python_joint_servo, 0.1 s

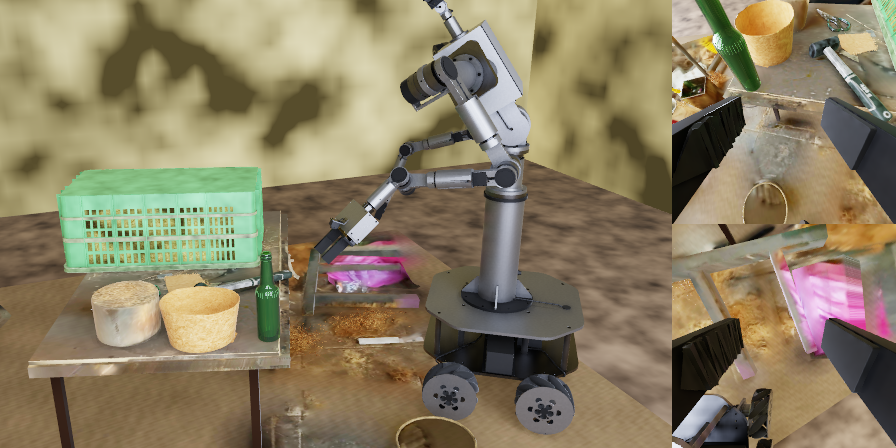R joints 117 -89 -59 -79 11 52 -10, 529 -412 -47, 34 0 -94, 0 -100 0, 72. L joints 84 105 -105 -116 40 48 -51, 499 595 178, 62 39 -68, 49 -87 -5, 72. Base. Camera 48 2259 890, 23 -91 -34, -97 -24 0
right.servo_j([2.048, -1.559, -1.021, -1.373, 0.201, 0.903, -0.173])
right.gripper.move(0.072)
left.servo_j([1.474, 1.832, -1.825, -2.026, 0.702, 0.833, -0.887])
left.gripper.move(0.072)
base.move(0.000, 0.000, 0.000)

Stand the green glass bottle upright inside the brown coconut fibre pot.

left.servo_j([1.464, 1.771, -1.873, -2.026, 0.730, 0.840, -0.982])
